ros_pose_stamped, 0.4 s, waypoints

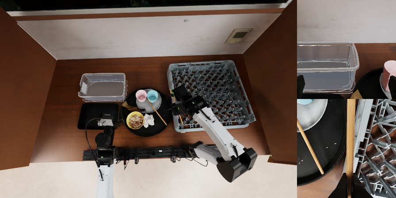R 247 -147 169, 25 4 -97, 23 -97 2, 6. L 243 233 186, 100 -7 -5, -7 -100 1, 96. Camera 35 25 895, 36 0 -93, -4 -100 -1
right_pose: {position: {x: 0.2474, y: -0.1473, z: 0.1689}, orientation: {x: -0.985, y: -0.116, z: -0.127, w: 0.006}}
right_gripper: {position: 0.0064}
left_pose: {position: {x: 0.2427, y: 0.2333, z: 0.1857}, orientation: {x: 0.725, y: -0.021, z: 0.688, w: 0.030}}
left_gripper: {position: 0.0956}

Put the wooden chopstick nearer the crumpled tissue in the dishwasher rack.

right_pose: {position: {x: 0.2760, y: -0.3028, z: 0.1718}, orientation: {x: -0.996, y: -0.022, z: -0.091, w: 0.000}}
right_gripper: {position: 0.0000}
left_pose: {position: {x: 0.2427, y: 0.2333, z: 0.1859}, orientation: {x: 0.725, y: -0.021, z: 0.688, w: 0.030}}
